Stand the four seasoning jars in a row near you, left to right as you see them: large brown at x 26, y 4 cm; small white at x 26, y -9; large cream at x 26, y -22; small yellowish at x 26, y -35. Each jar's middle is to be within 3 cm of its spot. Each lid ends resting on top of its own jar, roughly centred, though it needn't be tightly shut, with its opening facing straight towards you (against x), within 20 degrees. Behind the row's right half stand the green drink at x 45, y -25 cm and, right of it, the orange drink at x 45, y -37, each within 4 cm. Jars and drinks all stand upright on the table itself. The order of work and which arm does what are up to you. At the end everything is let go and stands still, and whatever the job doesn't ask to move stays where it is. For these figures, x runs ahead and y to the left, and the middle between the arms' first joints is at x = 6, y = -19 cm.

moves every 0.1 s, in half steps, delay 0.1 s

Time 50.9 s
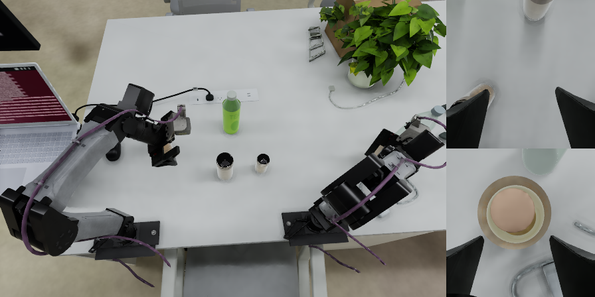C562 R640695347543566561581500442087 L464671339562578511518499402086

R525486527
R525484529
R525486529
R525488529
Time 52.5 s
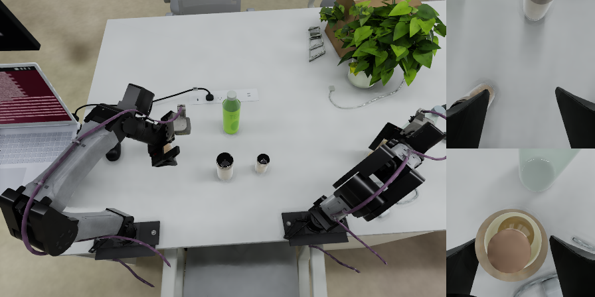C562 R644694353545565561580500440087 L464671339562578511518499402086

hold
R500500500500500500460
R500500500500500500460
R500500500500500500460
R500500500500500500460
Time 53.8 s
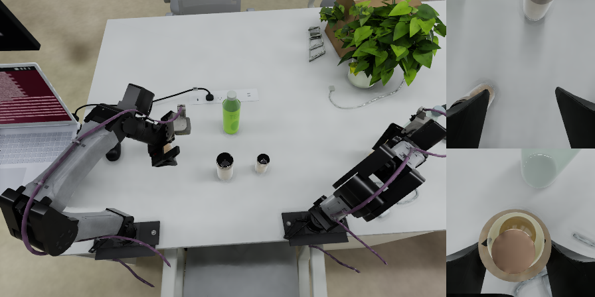C562 R643692352542568559581501441066 L464671339562578511518499402086

R443448528507474493490
R430452531507470495490
R420460532507468495490
R418468529505470494490
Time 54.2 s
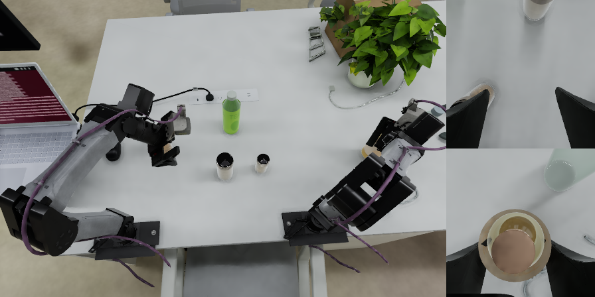C562 R634687356536567565587501451066 L464671339562578511518499402086

R414476529505470494490
R411488525502470498490
R412500519500472500490
R410510514498474500490
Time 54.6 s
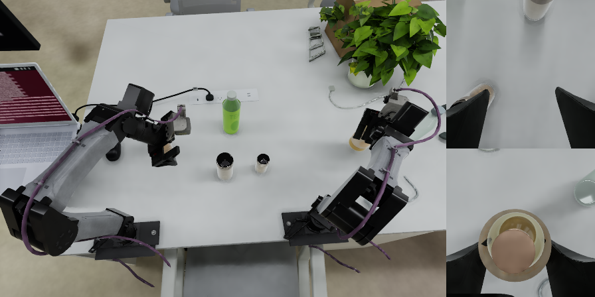C562 R619681364524564573595500469066 L464671339562578511518499402086

R410516511498476502490
R411518509496478502490
R415518507496478504490
R415520507496478502490
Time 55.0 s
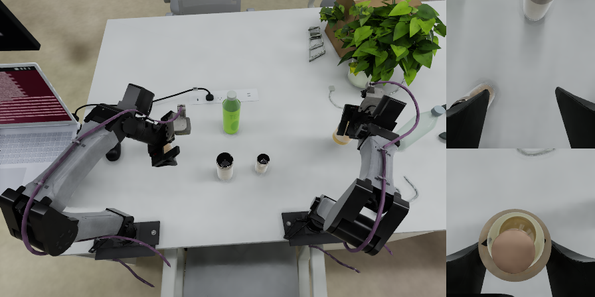C562 R606680368514564576599499483066 L464671339562578511518499402086

R417520507496480502490
R417520507496480502490
R419516509496480502490
R421516510496480502490
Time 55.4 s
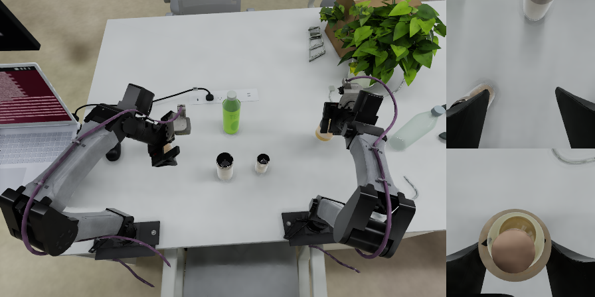C562 R589681373500564577600499500065 L464671339562578511518499402086

R422516514496480502490
R424514518498482500490
R425508520500482500490
R425502522500480500490
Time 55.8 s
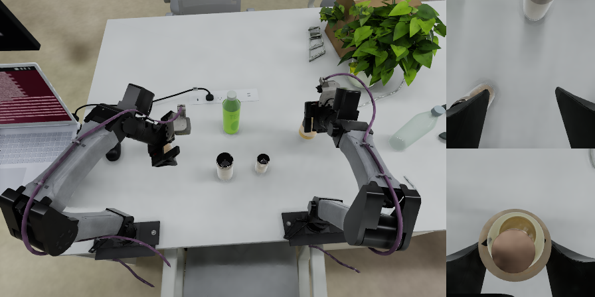C562 R576683375490565575599500513065 L464671339562578511518499402086

R427498524500480500490
R424492530502480500490
R424490530504480500490
R424492530504480500490
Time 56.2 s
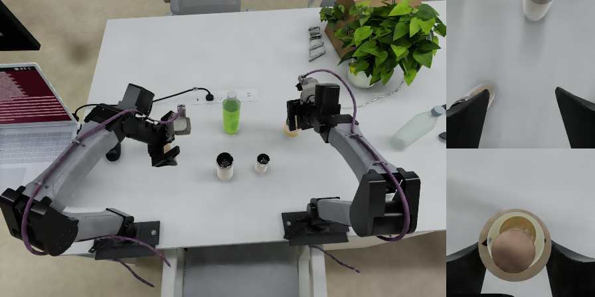C562 R561684380478566571596501529065 L464671339562578511518499402086

R425496528504478500490
R423498528502478500490
R423504528502478500490
R429506529502478500490
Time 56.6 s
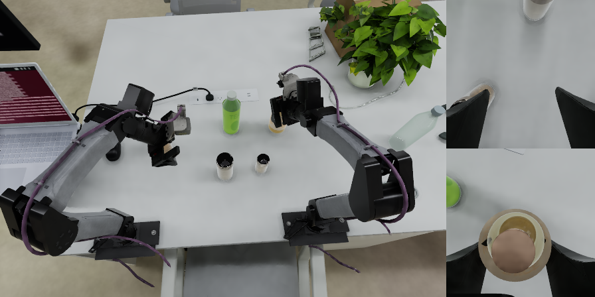C562 R549685384469566568592501540065 L464671339562578511518499402086

R452504519502486500490
R460508514504486500490
R464508514504486500490
R469510511504486500490
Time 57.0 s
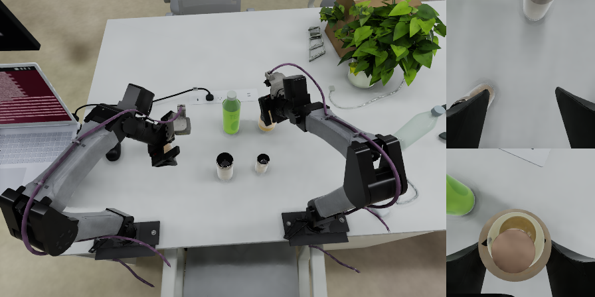C562 R540688387464566566588501547065 L464671339562578511518499402086

R479516506502486500490
R486514502502486500490
R490520499502488498490
R492520497500488498490
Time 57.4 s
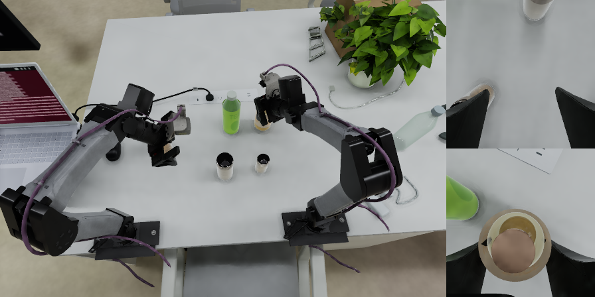C562 R537690389461565565586500551065 L464671339562578511518499402086

R495524493500490498490
R497530488498492500490
R500528486496494500490
R502536480494494497490
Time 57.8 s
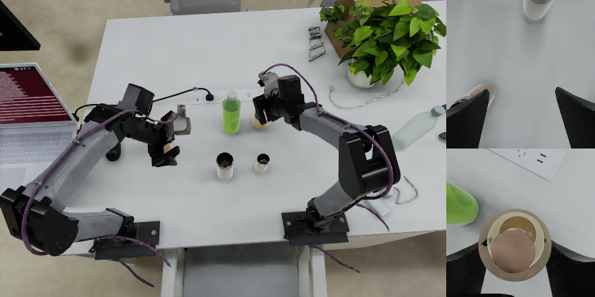C562 R536690391459563566585500553065 L464671339562578511518499402086

R502538480494494497490
R504536480494494497490
R504530480492496497490
R502526482494496497490
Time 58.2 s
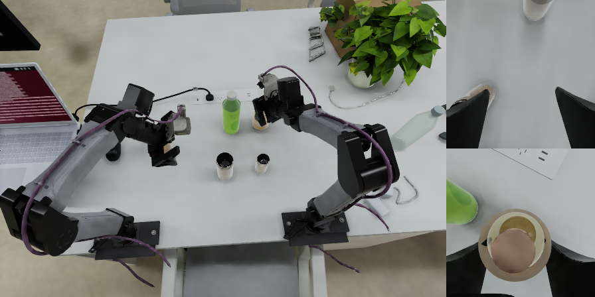C562 R536692390459563566585500553065 L464671339562578511518499402086

R502524482494496497490
R504524482494496497490
R504524482494496497490
R502520484496496498490
R501512490
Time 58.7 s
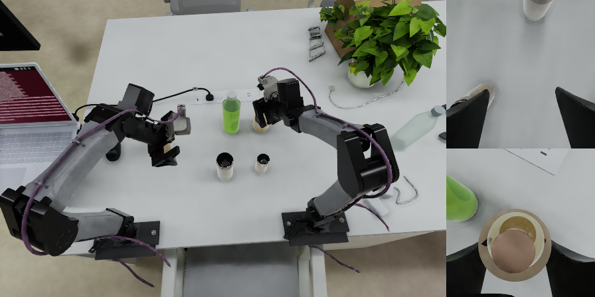C562 R537694389459565564584500554065 L464671339562578511518499402086

R500504496
R500504496
R500504496
R500504496
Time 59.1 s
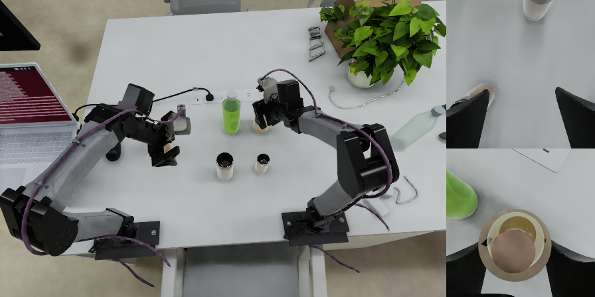C562 R536694389459565564584500554065 L464671339562578511518499402086

R500504496
R500504496
R500504496
R500504496
R500504496
R500502498
R500502498
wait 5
R500502498498500500522
R500502498498500500522
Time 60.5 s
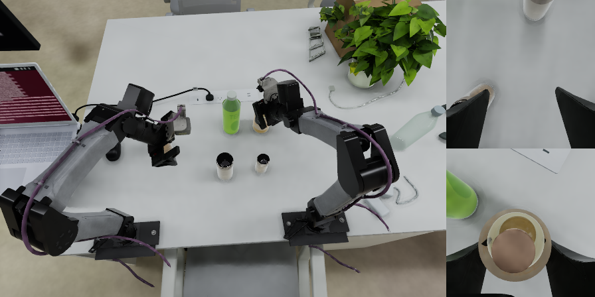C562 R536694389459565564584500555067 L464671339562578511518499402086

R500502500500500500520
R499490510
R499490510
R499492508
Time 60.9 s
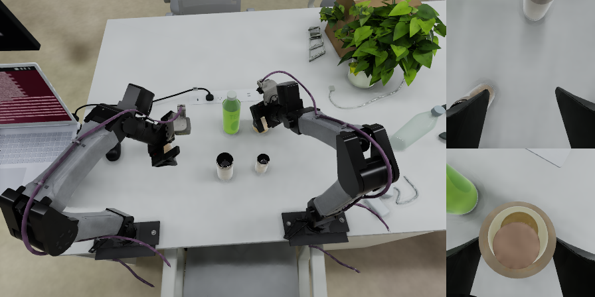C562 R537696387459566563584500555086 L464671339562578511518499402086

R499492506
R509470495 L480500516498500504500
R516446482 L458500534497498508500
R521418474 L444496552501498508500
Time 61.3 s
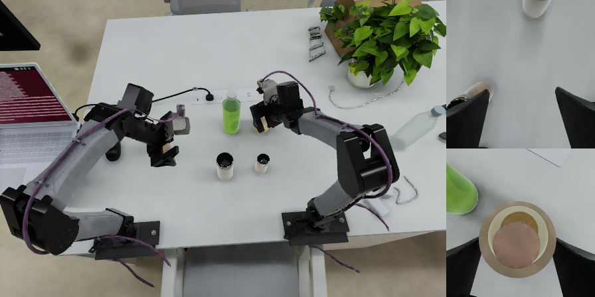C562 R537696384460569560584501555086 L461672340560580509521495402086

R518392480512500505500 L441492562507502509500
R522384486513500505500 L448490557509504507500
R525382491514500503500 L456492550509506507500
R525382489514500503500 L459492544507506507500
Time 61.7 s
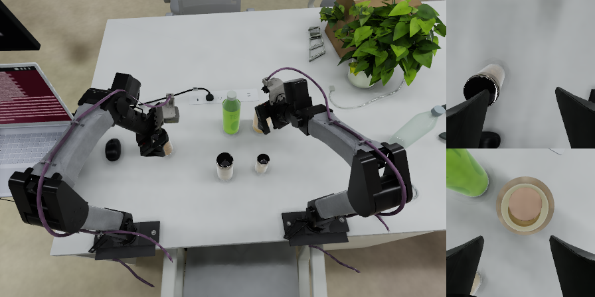C562 R540685378459570559583502555086 L452672348557582509524494403086

R519402496514500503500 L470492533507506507500
R509430507514500503500 L462494540507504509500
R505454511512500503500 L455496543505502509500
R505470509508500503500 L449498549505502511500
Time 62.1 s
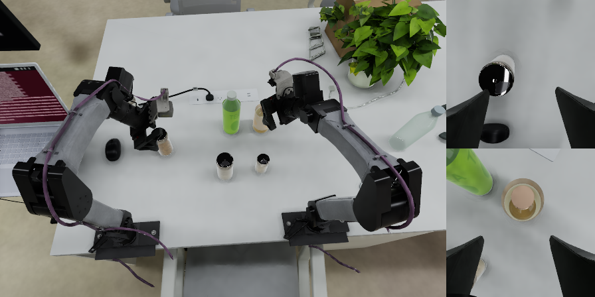C562 R542675376458568561583501555086 L445671354554584510525496403086

R505470509508500503500 L464500534505504509500
R507470509508500501500 L471502527505504507500
R507470509508502501500 L475502524505504507500
R505472509508502501500 L475504525503502506500
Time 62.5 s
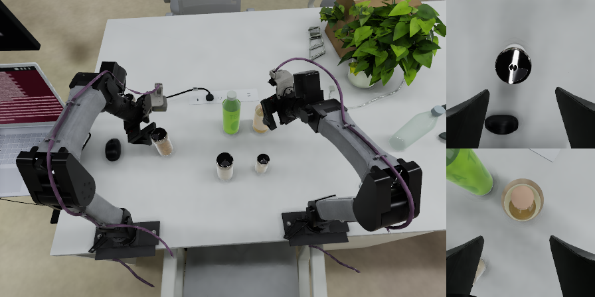C562 R543675376458567561583501556086 L441672358552585510525496403086

R501476506506500501500 L478504522501502506500
R502488504 L480504520
L482502516
L487506513504502504500
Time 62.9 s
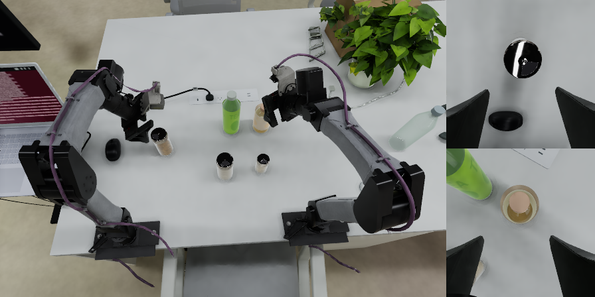C562 R543671378458565563583500555086 L437674361550586510525496403086

L491508511504502504500
L493512509
L495510508
L496510504
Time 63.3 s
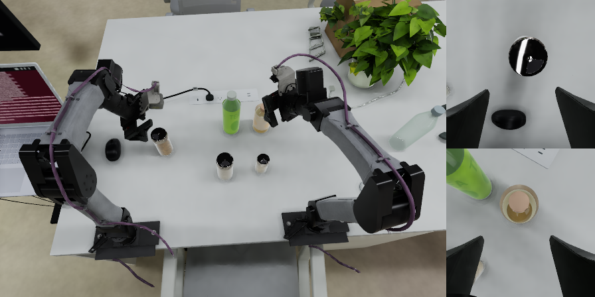C562 R543671377458565563583500556086 L436674362549587511525498403086

L496510502
L496510502
L496510500
L496508500
L498508498
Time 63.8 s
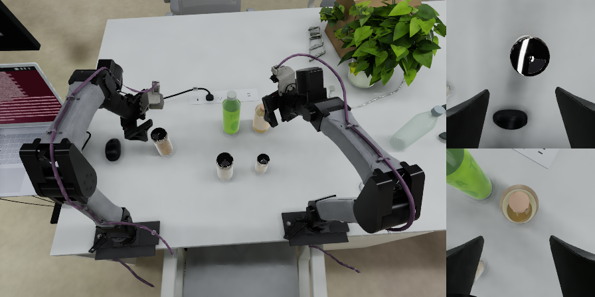C562 R543671377458565563583500556086 L436675363548587511525499403086

L498506498
L500504498
hold
hold
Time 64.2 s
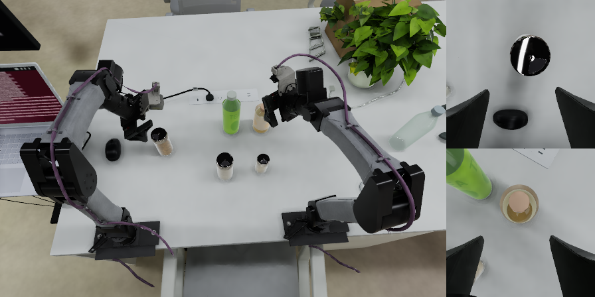C562 R543671377458565563583500556086 L436675363548587511525498403086

hold
L499530492
L496558485
L494562477
L498554482
L503546490
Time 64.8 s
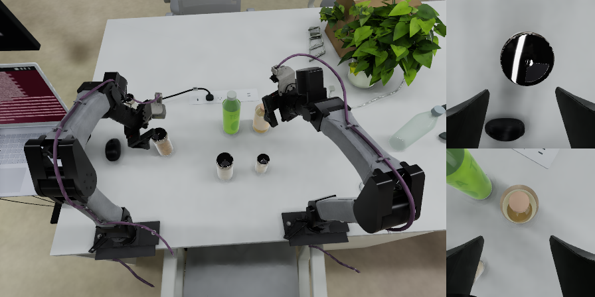C562 R543671377458565563583500556086 L435688360548587508525496403086

L503530492
L518512498
L530498505506500501500
L535494508
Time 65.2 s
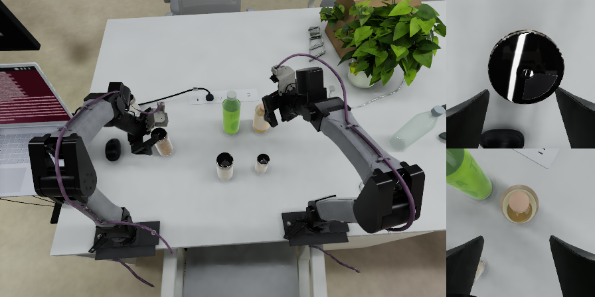C562 R543671377458565563583500556086 L436695360548587510525497403086

L536496502
L530496501
L526498501
L526498501
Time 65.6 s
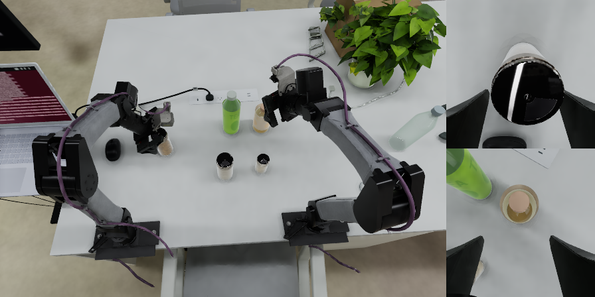C562 R543672377458565563583500556086 L440695361548587511524499403086

L524500501
L524502501
L520502500
L516502498
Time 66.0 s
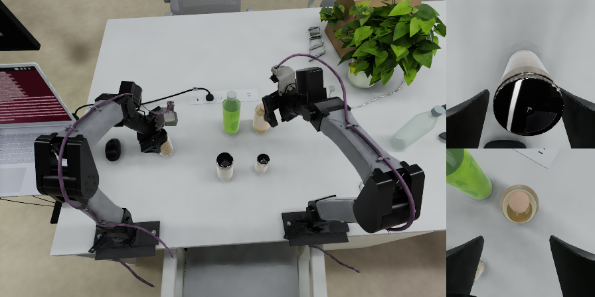C562 R543672377458565563583500556086 L443695362548587511525499403086

L512500497
L510500497
L510500497
L508500497
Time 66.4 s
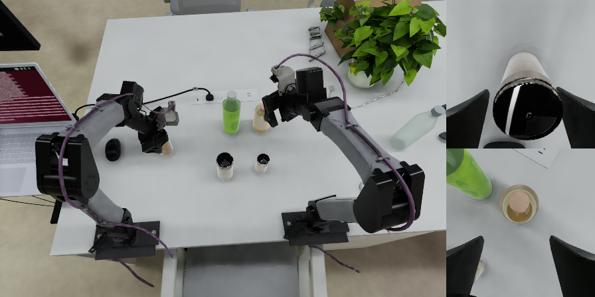C562 R543672377458565563583500556086 L443696362547587511525499403086

L506500497
L504500498
hold
hold
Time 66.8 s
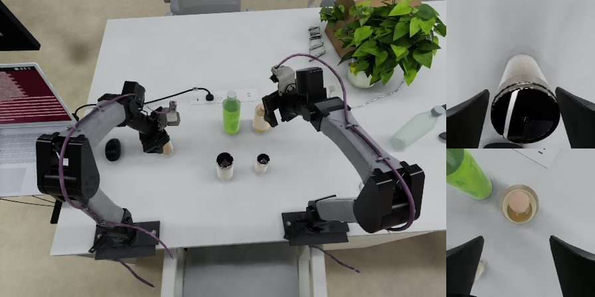C562 R543672377458565563583500556086 L444696362548587511525498403086

hold
hold
L500500500500500500460
L500500500500500500460
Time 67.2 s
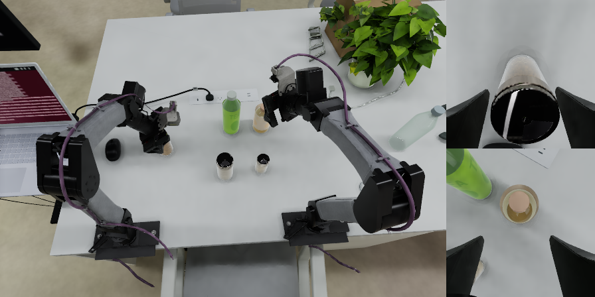C562 R543672377458565563583500556086 L444696362547587511526498403077

L500500500500500500460
L500498500500500500460
L500498500500500500460
L500498500500500500460
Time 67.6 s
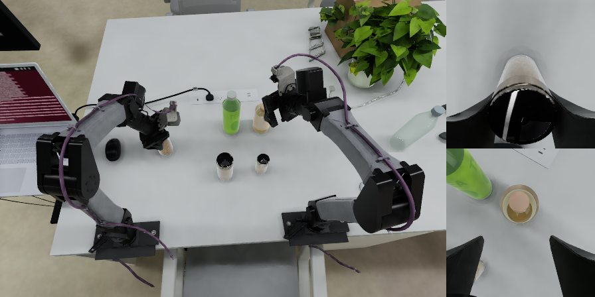C562 R543672377458565563583500556086 L444696362548587511526498403056

L498484498500494500490
L498470496500488500490
L496460483500478500490
L493450473504470500490
L489448451506458499490
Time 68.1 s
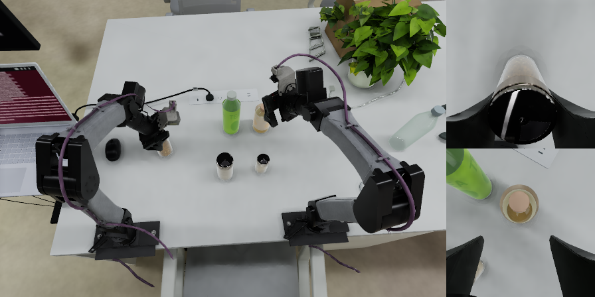C562 R543672377458565563583500556086 L444695360546588511531496405056

L488450438508452497490
L487460432508446497490
L485470430506442497490
L483478430504442496490
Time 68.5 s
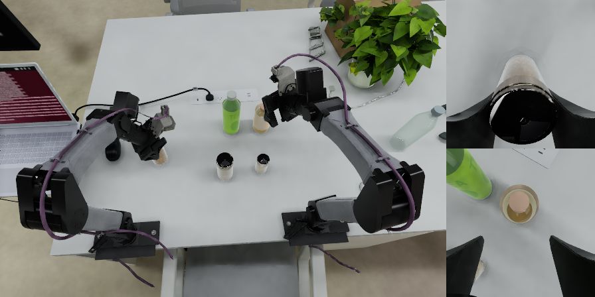C562 R543672377458565563583500556086 L441691347540589524555498416056

L483484438504444496490
L488484461506456499490
L491490471506462499490
L490496477506466499490
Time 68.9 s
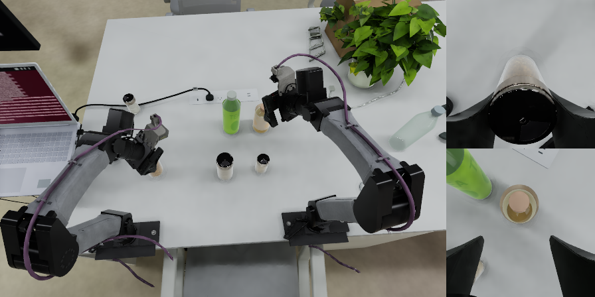C562 R543672377458565563583500556086 L439691337533589532572498431056

L490498477506468499490
L493492489508478499490
L496494500508482499490
L497498506508484499490
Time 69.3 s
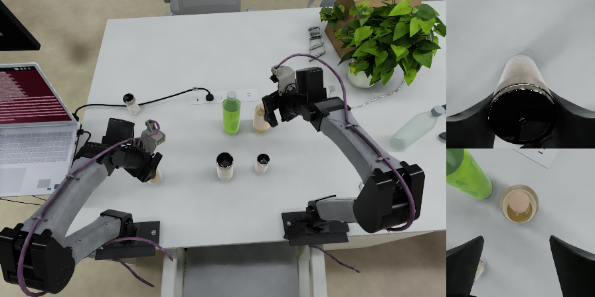C562 R543672377458565563583500556086 L437693332529589535580498440056

L497500506508486499490
L497500506508490499490
L499498508510494499490
L499496510510496499490
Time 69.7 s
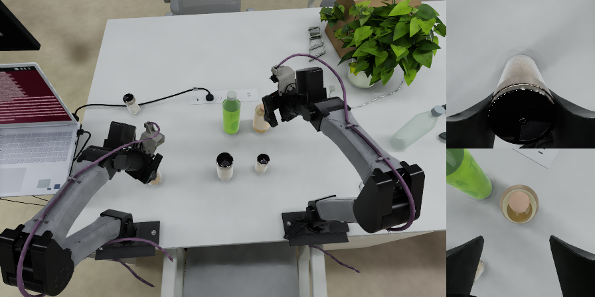C562 R543672377458565563583500556086 L437695332527589536583498444056

L499498508508498499490
L497502506506498499490
hold
hold
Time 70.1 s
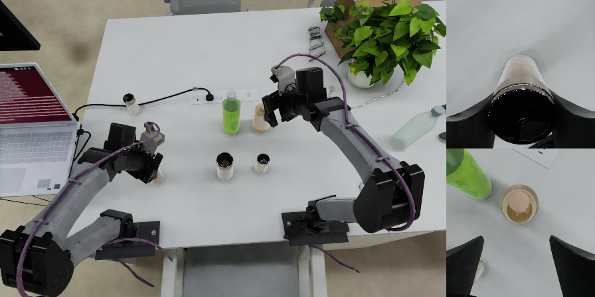C562 R543672377458565563583500556086 L437696333527588539583499445056

hold
hold
hold
hold
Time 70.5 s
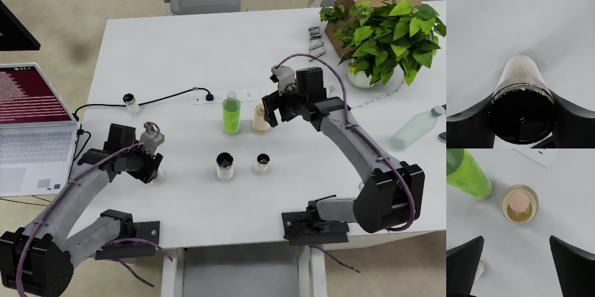C562 R543672377458565563583500556086 L437696333528588540583499444056

hold
hold
hold
L500500500500500502521
L500500500500500502521
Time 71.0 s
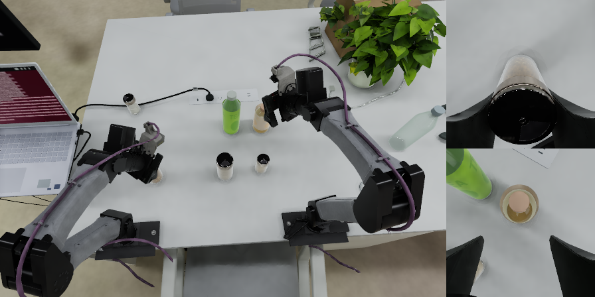C562 R543672377458565563583500556086 L437696333528587540583499445057

L500500500500500502519
L500496502
L500496502
L500496502
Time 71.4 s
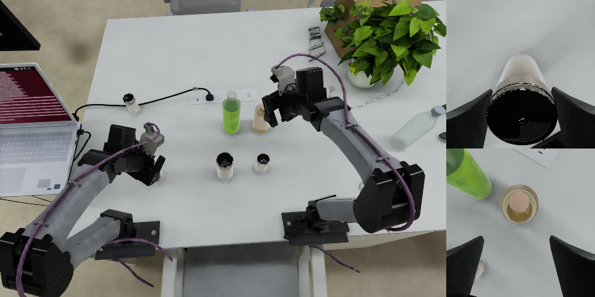C562 R543672377458565563583500556086 L437696333527588540583499445076

L500496502
L496482496500500500510
L493468489500500498511
L489438489504500498506
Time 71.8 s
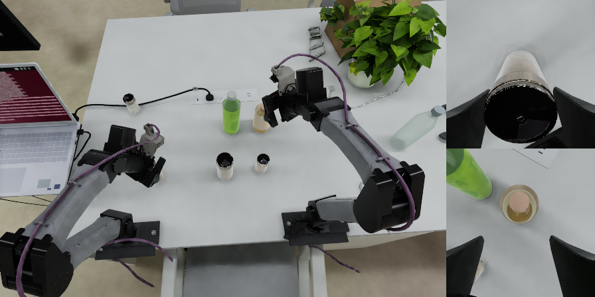C562 R543672377458565563583500556086 L436697329526590535584498445086

L488410495512500497500
L486398497515502496500
L485400494515504496500
L484414502513506495500
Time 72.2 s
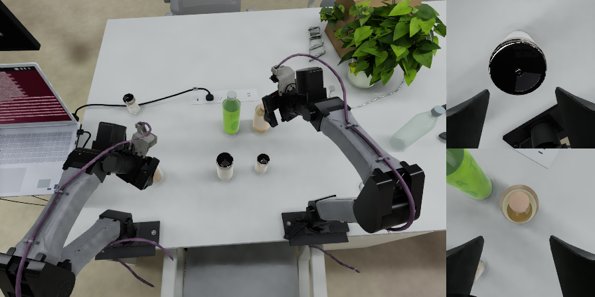C562 R543672377458565563583500556086 L433684325524590536585498448086

L485424512513508495500
L485438531510508497500
L483446542510508497500
L479464560506508497500
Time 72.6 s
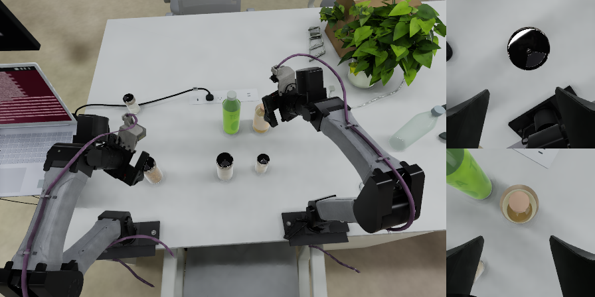C562 R543672377458565563583500556086 L429675327524589539586499448086

L478474570506508497500
L477480580506508497500
L478484588508508497500
L476486590510508497500
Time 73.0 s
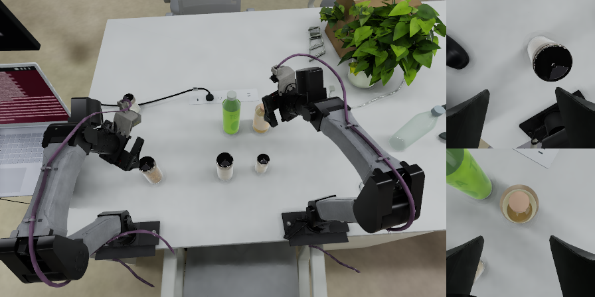C562 R543672377458565563583500556086 L424674339524590537586498449086

L476488592510508497500
L476492592508506497500
L476494592508506497500
L474496592508506497500
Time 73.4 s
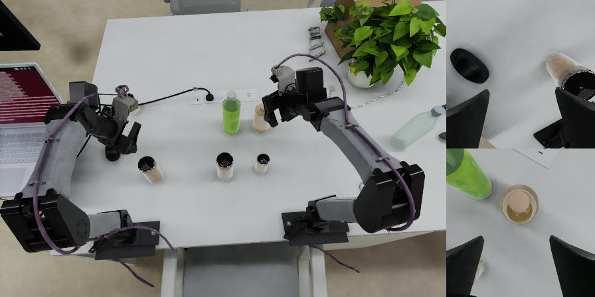C562 R543672377458565563583500556086 L420676352525589537586498449086

L474496592508504497500
L472496594510504497500
L472496594508504497500
L472498594508504497500
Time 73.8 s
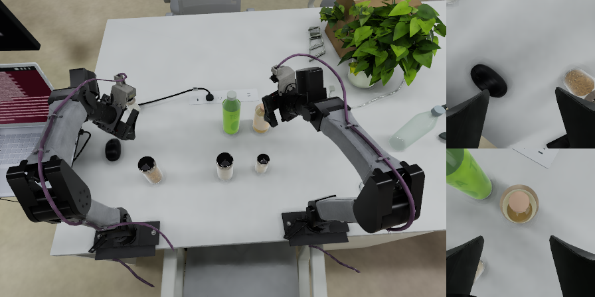C562 R543672377458565563583500556086 L415678364525589538586498449086

L472500596508504497500
L472502594508504499500
L472502594508504499500
L470502593508504499500
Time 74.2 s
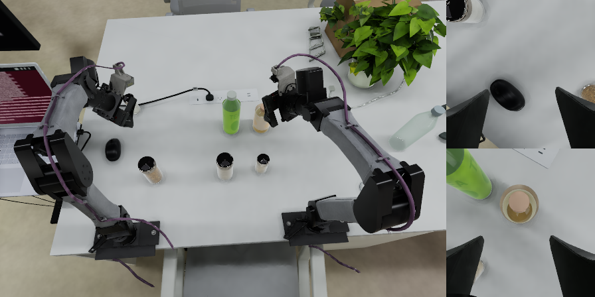C562 R543672377458565563583500556086 L411680377525589538586498449086

L468504593508504497500
L468506591506502497500
L471508585504502496500
L481504562504504496500
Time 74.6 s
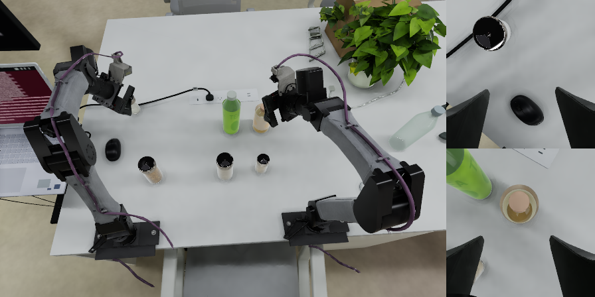C562 R543672377458565563583500556086 L406682392524589539587499450086

L482502554506504497500
L483500550506504497500
L482500552506504497500
L485504545504504496500
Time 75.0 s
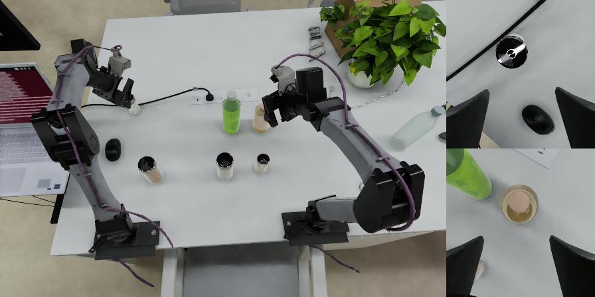C562 R543672377458565563583500556086 L403683400524589540587499450086

L488504537
L488502533504504496500
L489500529504504496500
L489502527504504496500
